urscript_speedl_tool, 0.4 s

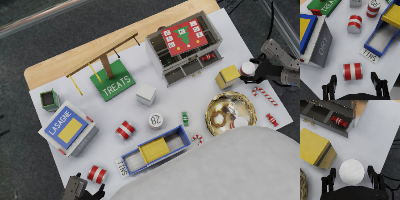R 344 973 383, -59 71 40, 56 0 83, 68. L -179 914 1, 28 71 65, 92 0 -40, 72. Camera 1012, 0 96 27, 100 0 0

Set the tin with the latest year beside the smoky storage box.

speedl(in_tool([-0.006, 0.000, 0.013, 0.00, 0.00, 0.00]), a=5) # right
rq_move(17) # right
speedl(in_tool([0.000, 0.000, 0.000, 0.00, 0.00, 0.00]), a=5) # left
rq_move(0) # left
